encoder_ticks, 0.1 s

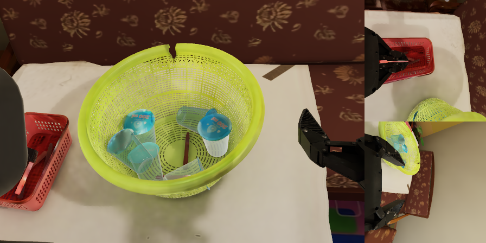R joints 30 -10 -53 -161 -37 58 31, 370 -334 285, 93 25 -28, 26 -96 1, 108. L joints -68 72 -83 -115 116 43 42, 419 264 51, 36 -12 -93, -22 -97 4, 6. Camera 3 -193 698, 61 16 -77, 10 -99 -12
2393,1939,1446,215,1630,2709,2399,108,1278,2863,1100,740,3368,2542,2530,6

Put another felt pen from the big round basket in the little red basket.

2393,1939,1446,215,1630,2709,2399,108,1281,2860,1097,744,3363,2541,2528,0
